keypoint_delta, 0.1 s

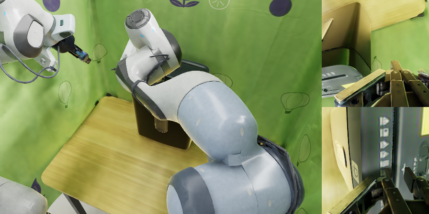R 7 582 734, 19 87 45, 34 -49 80, 27. L -278 538 760, 36 85 39, -73 0 68, 0. Camera 1001, 0 72 69, 100 0 0

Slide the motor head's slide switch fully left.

R504489494500502497502497504 L500500500497500503503500497
